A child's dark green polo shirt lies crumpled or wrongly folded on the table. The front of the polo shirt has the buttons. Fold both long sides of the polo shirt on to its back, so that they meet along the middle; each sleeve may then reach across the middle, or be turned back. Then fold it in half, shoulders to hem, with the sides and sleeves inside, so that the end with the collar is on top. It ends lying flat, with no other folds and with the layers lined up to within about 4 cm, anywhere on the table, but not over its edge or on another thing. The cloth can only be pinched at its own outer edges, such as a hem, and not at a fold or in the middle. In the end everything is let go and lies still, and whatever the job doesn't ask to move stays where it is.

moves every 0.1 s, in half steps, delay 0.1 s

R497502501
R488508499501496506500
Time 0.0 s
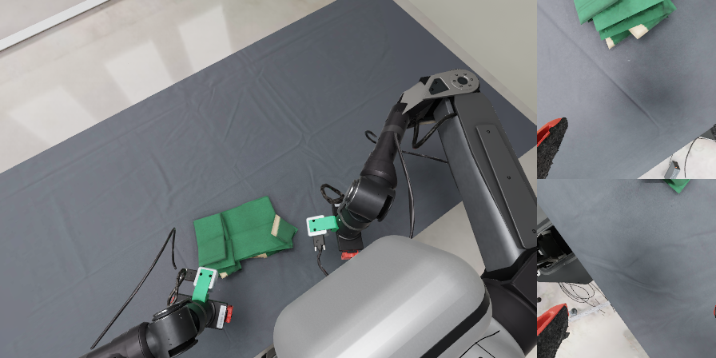C570 R547687278498600490493509599098 L470693239504599511598498482098

R473518501501492513500
R464528500502486516500
R456536497502484518500
R450544493503484524500
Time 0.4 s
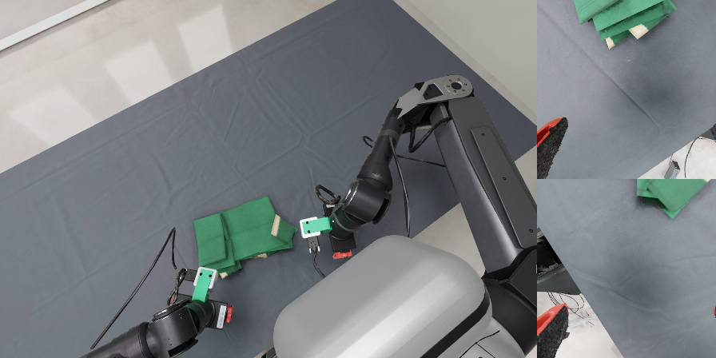C570 R540691279489599493485506599098 L470693239504599511598498482098

R445548492505482525500
R446552490508480524500
R445552489509482526500
R447550486509482526500
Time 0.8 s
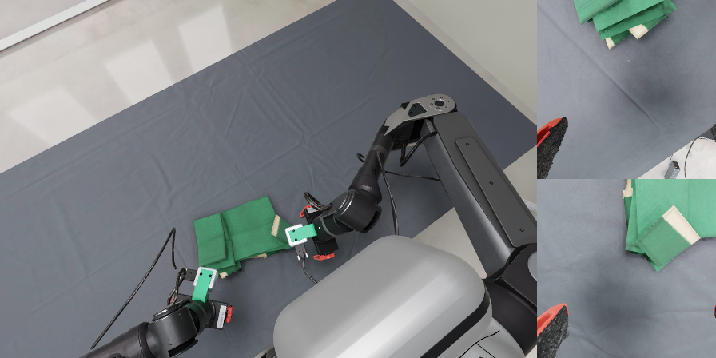C570 R526700279468595497469492595098 L470693239504599511598498482098

R452548485512484525500
R457546485513486523500
R465542484514486522500
R471538485515490520500
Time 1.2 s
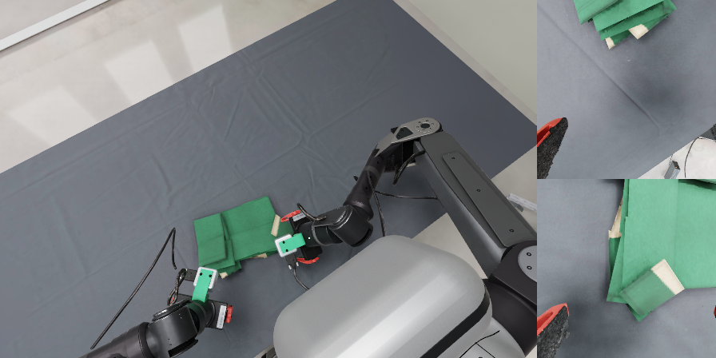C570 R517707279452588503463476590098 L470693239504599511598498482098

R477532484513492516500
R483528486511494512500
R486520488512494511500
R492516490510496507500
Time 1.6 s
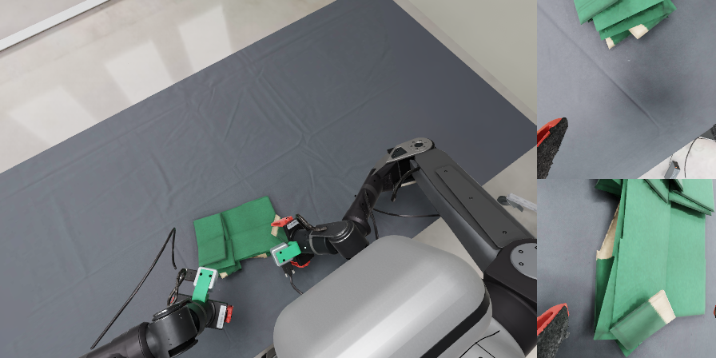C570 R511712277440580511462460583098 L470693239504599511598498482098

R498510492
R501504496
hold
hold
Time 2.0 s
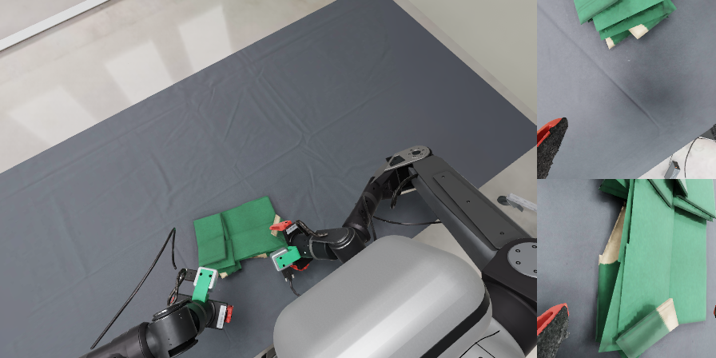C570 R510713276440579512461458582098 L470693239504599511598498482098

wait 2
L500502500500502500500
L499508504504508501500
L500514507508516503500
L500522507512522503500
L500528507514530505500
L498532506516534506500
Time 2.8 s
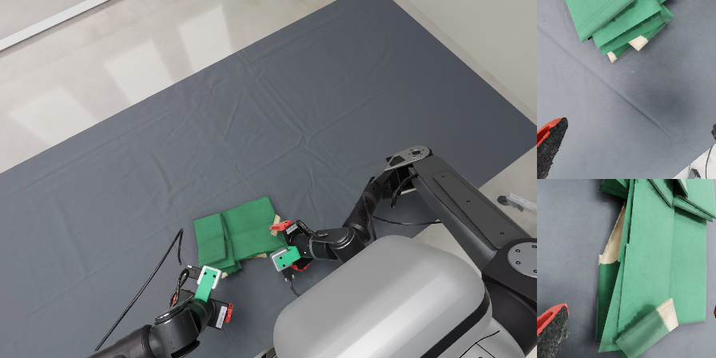C570 R510713276440579512461458582098 L469697242503598519594504465098

L498532506518538510500
L501532503518540512500
L502532501519540515500
L500532500519540515500
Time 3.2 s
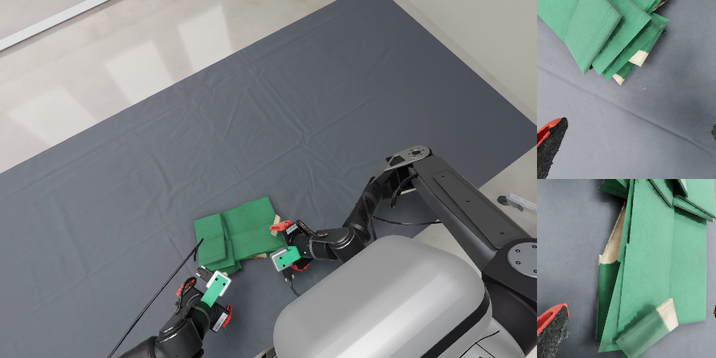C570 R510713276440579512461458582098 L469702245501594533578520441098

L502528497518540517500
L499524494515538520500
L502520494515536520500
L500516493514532519500
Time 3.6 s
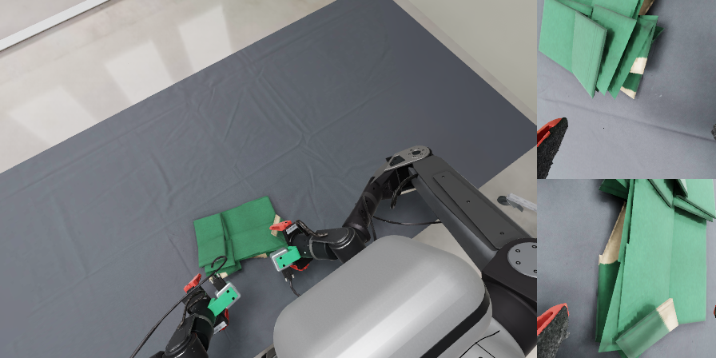C570 R510713276440579512461458582098 L469707246499589545554539425098

L501514488511528519500
L501510491509522516500
L503508492505516511500
L500504493503510507500
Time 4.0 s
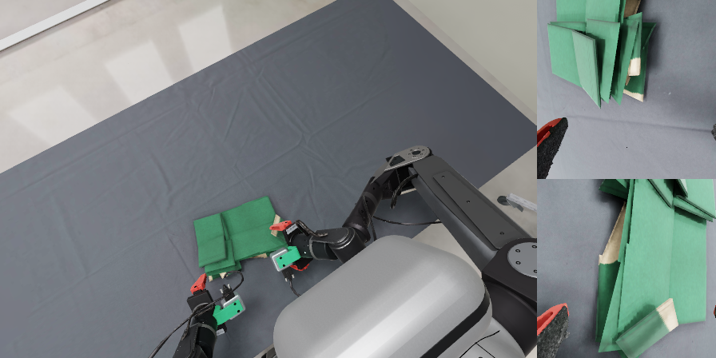C570 R510713276440579512461458582098 L469708245497586551535549420098

L501502496
hold
hold
hold
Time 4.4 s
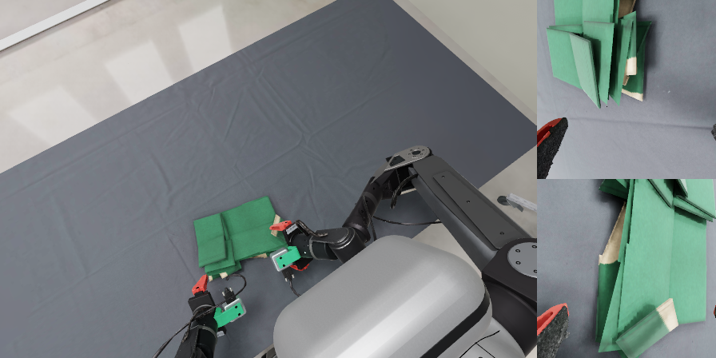C570 R510713276440579512461458582098 L469709245497586552533550420098

hold
R499506497499500502460 L501510503502500501460
R499512494501502503460 L503520507502498501460
R500520493500502500460 L507528507498498499460
R503522488498502499460 L508530510498500499460
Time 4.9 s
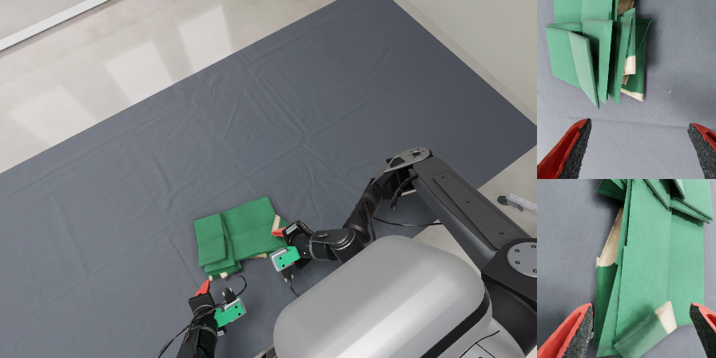C570 R510715276439578513462457582052 L469711245496585552533550420054

R500520490500502500470 L508530513501500498468
R500516490498500499486 L508524510501500498484
R501516488 L509524508
R500516490 L507524512
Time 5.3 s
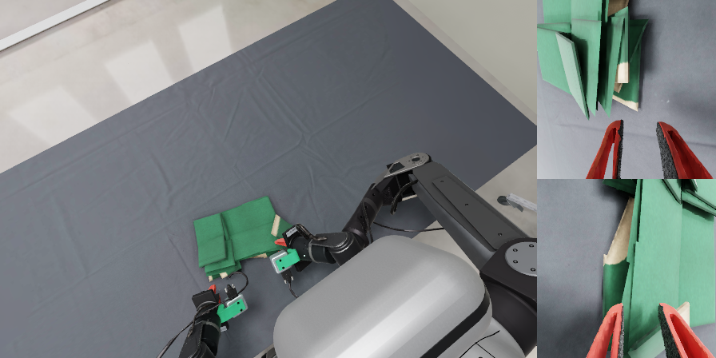C570 R510718275439578513463457582023 L469716247496585553534550421023

R499518487 L508526513
R498516489500502500500 L509526511
R498516489 L509524511
R498514489 L509522508
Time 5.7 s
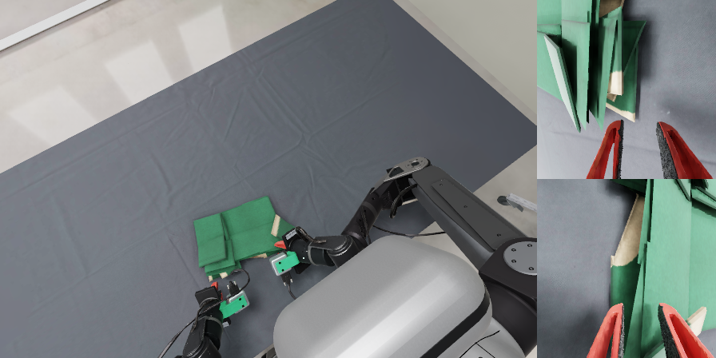C570 R510720274439578514463457583023 L470720249496585552534550421023

R501512491 L506516509
R499510494 L503512509
R497510498 L501510513
R494510498 L498510513
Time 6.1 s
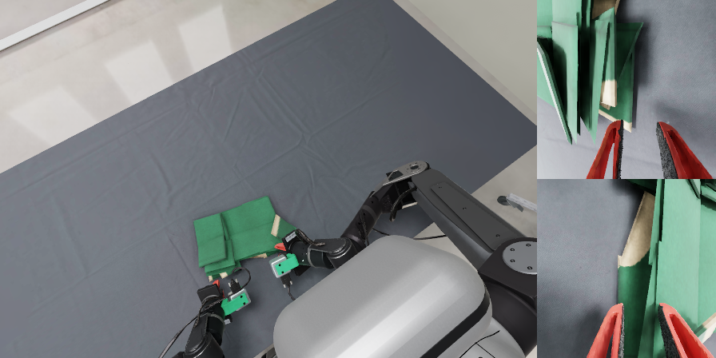C570 R510723273440579514464457583023 L470723250497585552534550421023

R495508497 L498508513
R497508498 L499506512
R497506498 L499506512
R496506499 L500506510
